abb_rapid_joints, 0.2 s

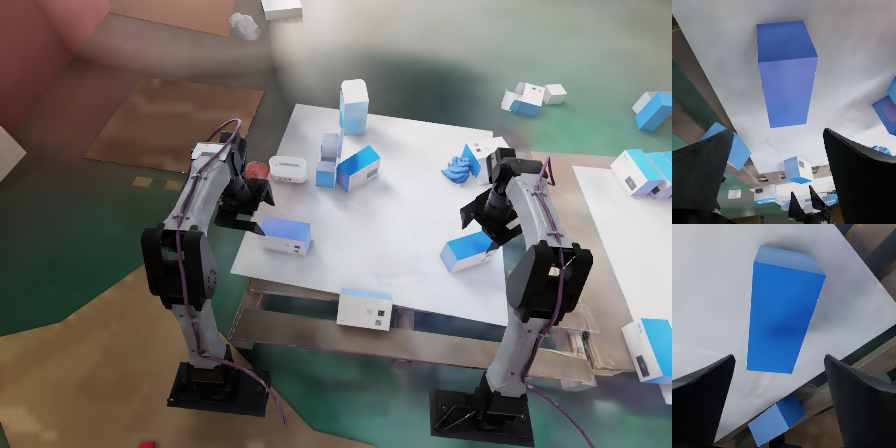R joints 1 121 114 -79 10 54, 403 -298 223, 7 -18 -98, -81 -59 5, 86. L joints 2 109 101 -76 7 -82, 382 261 253, 11 -11 -99, 99 -11 12, 86. Camera -121 41 1025, 55 4 -84, 10 -100 2
T_ROB_R: MoveAbsJ [0.7,121.5,113.8,-78.8,10.3,54.1], vmax, fine, tool0;
T_ROB_R: g_MoveTo 85.7;
T_ROB_L: MoveAbsJ [2.3,109.5,101.5,-75.8,6.7,-81.6], vmax, fine, tool0;
T_ROB_L: g_MoveTo 85.9;

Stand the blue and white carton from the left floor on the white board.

T_ROB_R: MoveAbsJ [3.7,119.3,111.3,-79.9,12.2,48.1], vmax, fine, tool0;
T_ROB_R: g_MoveTo 87.0;
T_ROB_L: MoveAbsJ [3.8,100.8,93.7,-72.1,8.5,-80.4], vmax, fine, tool0;
T_ROB_L: g_MoveTo 87.0;
